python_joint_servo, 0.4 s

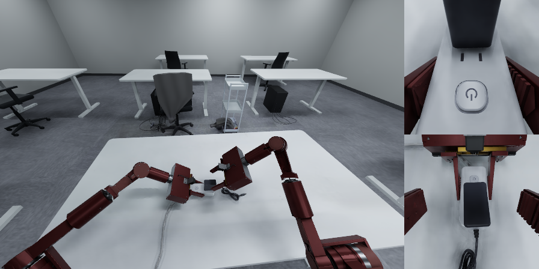R joints 162 -85 -101 -75 60 106 -59, 587 -57 111, -1 70 -71, 100 1 -1, 83. L joints 24 80 -41 -77 -81 61 53, 590 1 22, 2 -85 -53, -100 -2 -1, 50. Base. Camera 219 1 639, 80 -1 -60, 0 -100 1
right.servo_j([2.835, -1.486, -1.762, -1.311, 1.046, 1.855, -1.023])
right.gripper.move(0.083)
left.servo_j([0.414, 1.398, -0.721, -1.344, -1.407, 1.060, 0.922])
left.gripper.move(0.050)
base.move(0.000, 0.000, 0.000)

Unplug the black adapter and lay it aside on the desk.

right.servo_j([2.820, -1.546, -1.724, -1.286, 0.968, 1.862, -1.063])
right.gripper.move(0.074)
left.servo_j([0.417, 1.404, -0.721, -1.318, -1.427, 1.070, 0.958])
left.gripper.move(0.008)
